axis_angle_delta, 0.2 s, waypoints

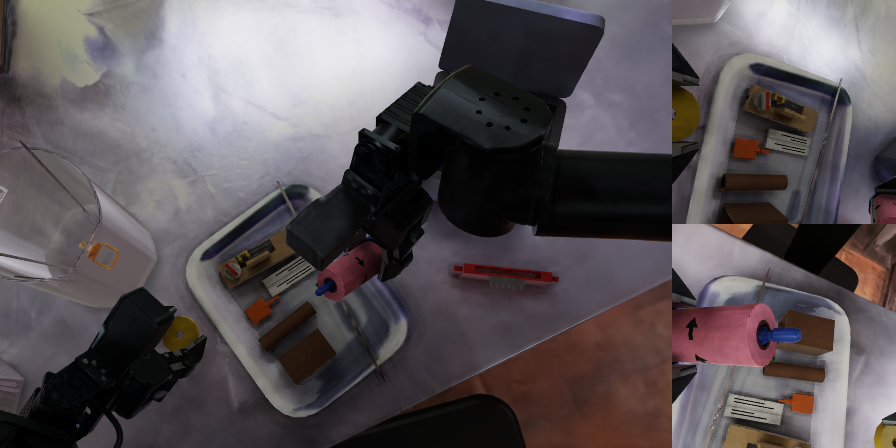R 335 -51 102, -35 20 -91, 82 53 -20, 43. L 310 181 70, 31 -51 -80, -85 -53 1, 41. Camera 206 25 1006, 19 -5 -98, -26 -97 0

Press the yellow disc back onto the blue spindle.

right position: 0.0 0.0 0.0; rotation: -0.36 -0.10 0.93 0.1; gripper: 0.0
left position: -0.7 -1.8 3.3; rotation: -0.86 -0.49 -0.16 9.0; gripper: 0.0
